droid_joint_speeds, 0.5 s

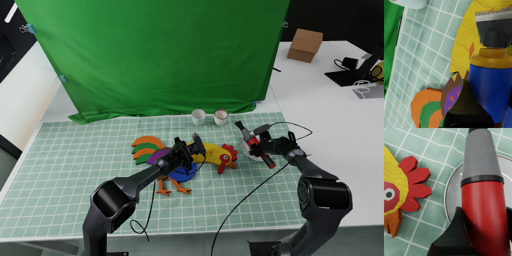R joints -8 104 -63 29 25 -56, 441 -310 75, 54 13 -83, 38 -92 10, 48. L joints -43 115 -86 32 43 5, 411 28 86, 54 0 -84, -77 -38 -50, 44. Camera -54 5 859, 62 -2 -79, -3 -100 0

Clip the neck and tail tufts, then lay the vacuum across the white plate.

[-0.08, 0.15, -0.03, 0.33, -0.11, -0.34, 0.97, -0.08, 0.05, 0.03, 0.09, -0.03, -0.33, 1.00]
